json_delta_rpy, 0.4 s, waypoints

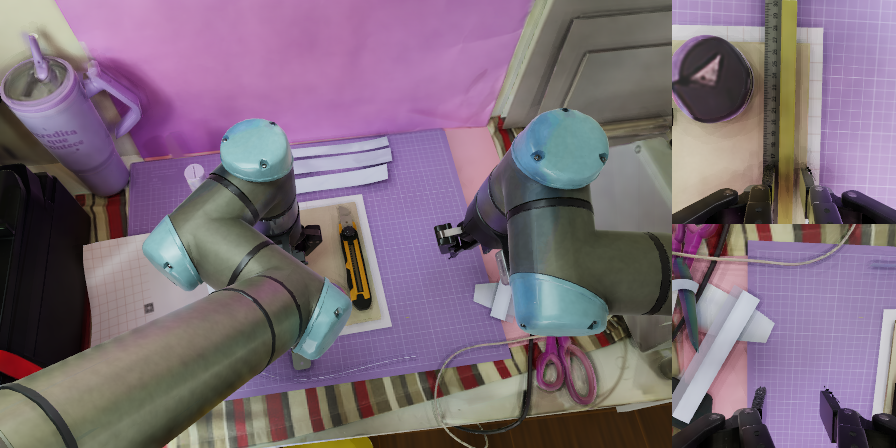R 431 -227 111, 14 1 -99, -7 100 0, 46. L 472 55 26, 0 0 -100, -7 100 0, 23. Camera 149 2 779, 45 -5 -89, -10 -100 0

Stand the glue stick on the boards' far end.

{"right": {"position": {"x": -0.2, "y": 0.0, "z": 0.0}, "grip": 0.53}, "left": {"position": {"x": 0.5, "y": -0.4, "z": 27.3}, "rotation": {"roll": 0.0, "pitch": -0.2, "yaw": 0.0}, "grip": 0.31}}
